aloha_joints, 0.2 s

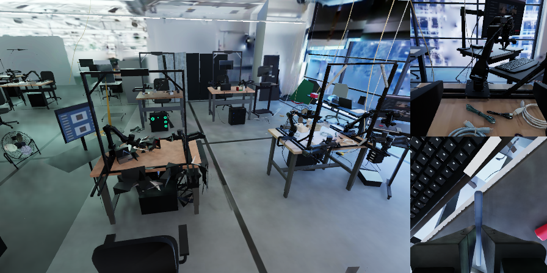R joints 152 129 131 -78 -8 -27, -220 -894 186, 0 -29 -96, 100 -3 1, 7. L joints 3 63 39 25 2 0, 3 67 332, -2 -100 0, -100 2 0, 80. Camera -2344 2147 1279, 89 -16 -43, -17 -99 0
[0.046, 1.093, 0.680, 0.431, 0.043, -0.001, 1.00, 2.652, 2.258, 2.290, -1.356, -0.143, -0.464, 0.09]

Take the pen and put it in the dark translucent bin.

[0.046, 1.093, 0.680, 0.431, 0.043, -0.001, 1.00, 2.652, 2.257, 2.288, -1.354, -0.143, -0.464, 0.00]
